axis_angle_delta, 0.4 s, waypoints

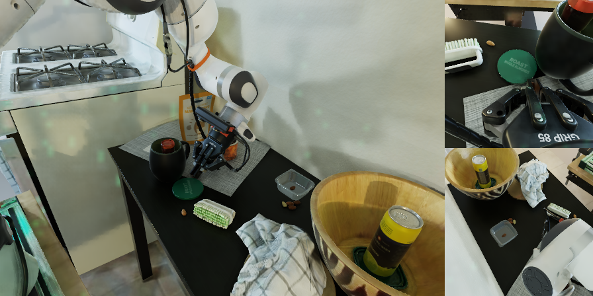R 488 45 16, -70 5 -71, 5 100 2, 13. Camera 95 -437 502, 61 58 -54, 71 -70 5

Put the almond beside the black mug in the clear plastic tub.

position: 2.6 -2.1 3.2; rotation: -0.13 -0.98 -0.15 7.2; gripper: 0.0
